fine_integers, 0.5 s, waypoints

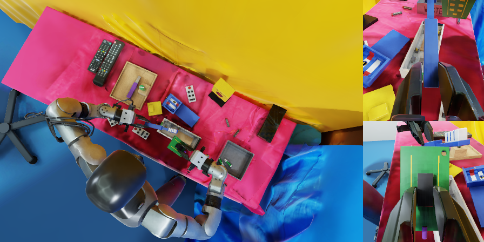R 210 -53 114, -10 97 -23, 100 9 -3, 16. L 202 111 104, 36 -87 -34, -92 -38 -1, 16. Camera 184 -74 1131, 11 8 -99, 62 -78 0
20975,-5327,11356,-13141,-14082,-10035,1571,20188,11138,10420,17943,-12025,12577,1558

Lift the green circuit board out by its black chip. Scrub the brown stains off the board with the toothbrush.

21626,-5222,12559,-12354,-13262,-10714,0,21200,12167,12809,17448,-10996,13717,0
